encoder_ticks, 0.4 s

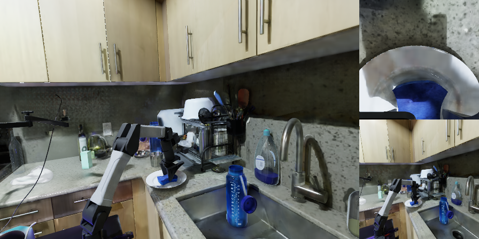R joints 28 126 114 -69 8 27, 377 195 29, 19 -5 -98, -1 -100 5, 74. Camera 31 -657 455, 46 88 -13, 88 -46 -5
2364,3481,3345,1258,2137,2359,74

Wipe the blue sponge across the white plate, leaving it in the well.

2365,3474,3472,1172,2139,2360,74
